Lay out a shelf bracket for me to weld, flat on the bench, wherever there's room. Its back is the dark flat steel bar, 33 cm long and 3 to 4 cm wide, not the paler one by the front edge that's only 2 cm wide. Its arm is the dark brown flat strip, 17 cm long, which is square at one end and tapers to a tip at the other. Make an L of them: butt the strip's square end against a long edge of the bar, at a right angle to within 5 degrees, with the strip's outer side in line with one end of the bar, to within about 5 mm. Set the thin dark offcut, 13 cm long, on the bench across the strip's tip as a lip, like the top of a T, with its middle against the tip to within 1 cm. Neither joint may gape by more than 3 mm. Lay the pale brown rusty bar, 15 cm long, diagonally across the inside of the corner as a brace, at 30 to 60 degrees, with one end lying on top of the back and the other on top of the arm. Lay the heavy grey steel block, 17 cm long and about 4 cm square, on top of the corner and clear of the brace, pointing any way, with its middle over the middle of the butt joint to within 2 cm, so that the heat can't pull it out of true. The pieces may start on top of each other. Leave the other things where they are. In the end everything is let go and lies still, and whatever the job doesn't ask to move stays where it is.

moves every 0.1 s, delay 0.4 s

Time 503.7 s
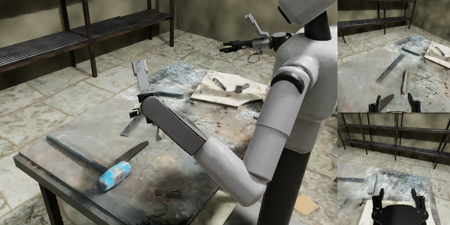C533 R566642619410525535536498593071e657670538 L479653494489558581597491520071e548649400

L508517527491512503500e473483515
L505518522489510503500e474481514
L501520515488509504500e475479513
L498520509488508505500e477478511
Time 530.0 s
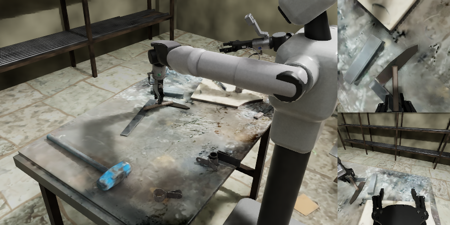C533 R566642619410525535536498593071e657670538 L488688572495597524537525411029e523602484

hold
hold
L494498496500496499500e499499499
L477495484499485497500e496498494
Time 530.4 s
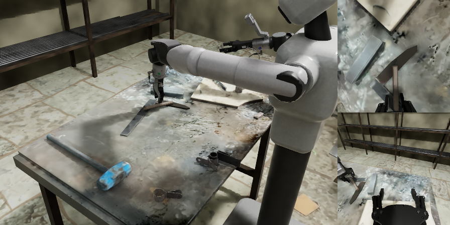C533 R566642619410525535536498593071e657670538 L489687572495597525537525411029e523601483

L456492465498472494500e491496487
L444489451499462491500e487494480
L441486442500458488500e486493476
L447483441500458486500e487493476
L456483446501462487500e489494478
L469485459502470490500e490494480
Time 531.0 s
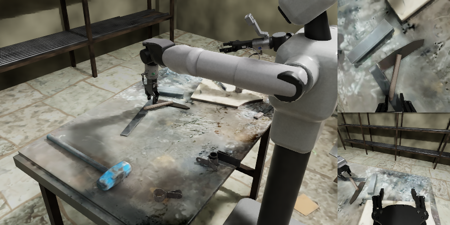C533 R566642619410525535536498593071e657670538 L478685564496597522563520425029e520600480

L481490472501482493500e494496486
L493496489501493497500e498499495
L498500497
hold
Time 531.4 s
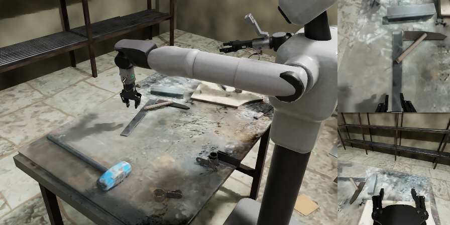C533 R566642619410525535536498593071e657670538 L460679543503597523596504472029e516598472

hold
hold
R493499497500497500500e500499505
R476498490502490500500e499497519
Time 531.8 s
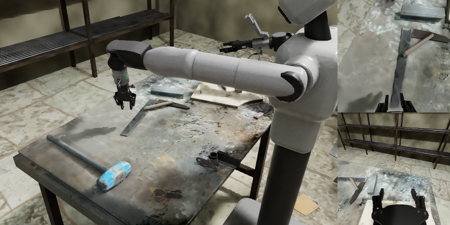C533 R566642619410525535536498593071e657670538 L456677538505597525598500483029e514597469

R457497481503481499500e499492536
R447501473504474496500e498486552
R448507472505470493500e498477563
R459517478505471489500e500468566
R476526492505475485500e503460565
